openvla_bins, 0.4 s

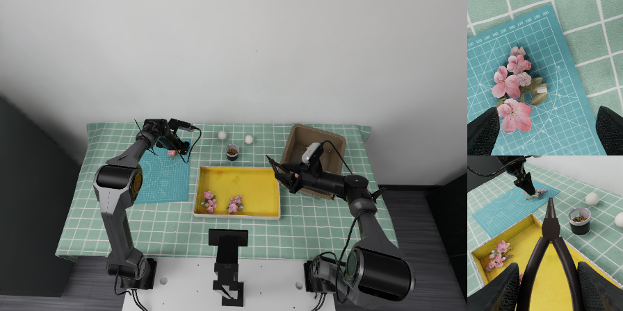R 158 50 799, -76 -17 63, 60 -55 58, 46. L -234 -27 1020, 8 30 95, 94 28 -17, 78. Camera 926, -1 -52 -86

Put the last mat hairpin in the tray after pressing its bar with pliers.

128 128 128 128 128 128 76 117 124 130 128 128 128 200
